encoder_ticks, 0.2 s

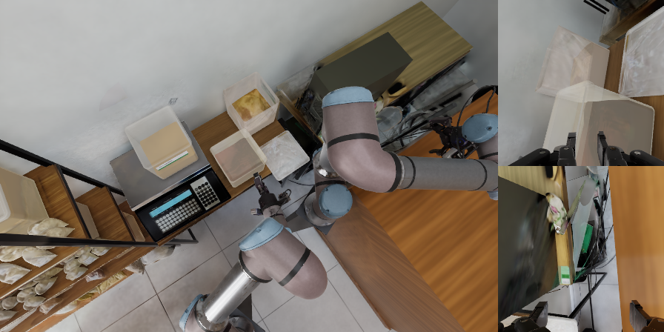R joints -53 -100 108 -82 -72 -209, -143 -684 378, 40 -9 -91, -82 41 -40, 88. L joints -5 -40 127 -231 -36 223, 303 -250 155, 77 -53 -35, -44 -4 -90, 26. Camera 161 5 1268, 17 -23 -96, -80 -60 0
1442,909,3279,1110,1231,-334,88,1992,1591,3498,-576,1637,4591,26

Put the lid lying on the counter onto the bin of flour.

1442,909,3279,1110,1231,-334,88,1982,1615,3508,-643,1602,4429,26
